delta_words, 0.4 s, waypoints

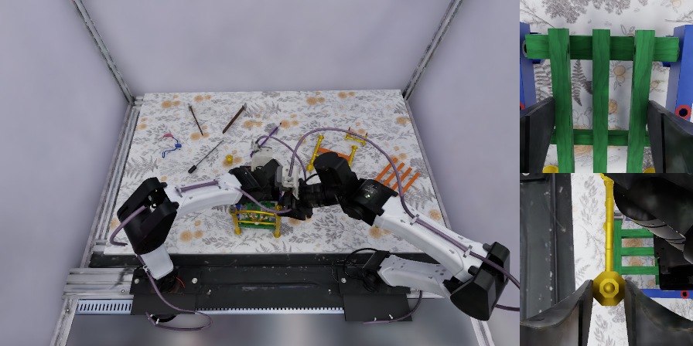R 41 736 326, -86 50 8, 9 0 100, 25. L -15 872 449, 6 78 62, 100 0 -9, 72. Camera 949, -2 86 51, 100 2 0

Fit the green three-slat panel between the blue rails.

R right 0 tipaway 0 close 25 L left 1 up 1 near 4 tipnear 1 close 41
